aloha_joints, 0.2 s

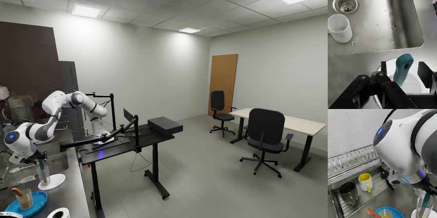R joints 33 44 18 -76 -25 85 -29, 462 367 344, -18 -55 -82, -98 15 11, 51. Camera 267 1637 984, -54 -80 -26, -83 56 0
[0.575, 0.772, 0.309, -1.334, -0.435, 1.482, -0.514, 0.58]

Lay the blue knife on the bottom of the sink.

[0.577, 0.779, 0.307, -1.336, -0.436, 1.481, -0.513, 0.13]
